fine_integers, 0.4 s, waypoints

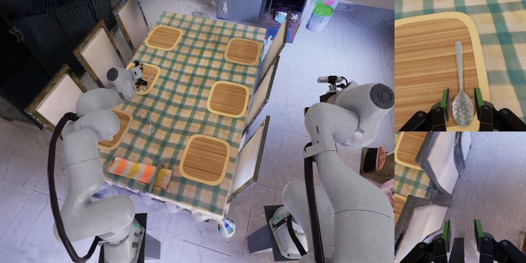R 347 -441 389, 48 0 -88, -1 -100 0, 39. L 883 351 51, 58 -24 -78, -43 -90 -4, 40. Camera -157 43 1134, 51 -2 -86, -5 -100 -1
34693,-44053,38868,30394,-73,7808,3898,88343,35058,5081,27914,-6437,9896,4021

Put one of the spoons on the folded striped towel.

34694,-44046,38855,30388,-71,7820,3958,88910,35009,5049,27594,-5993,10005,3980
